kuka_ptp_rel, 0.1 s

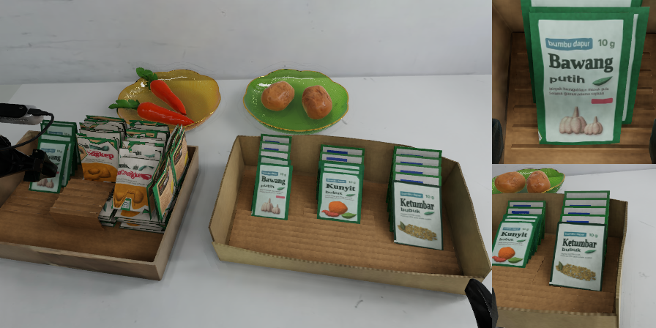R joints 4 -1 2 -1 18 7, 178 -280 140, 96 7 -27, 5 -100 -8, 100. L joints 27 112 -75 -39 34 63, 455 428 70, 54 -10 -83, -16 -99 1, 84. Camera 6 22 530, 70 1 -72, -1 -100 -2

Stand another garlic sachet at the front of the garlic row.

L: PTP_REL {A1 -0.13, A2 1.32, A3 -0.06, A4 -1.33, A5 -0.95, A6 1.44}
L: GRIP(83.7)
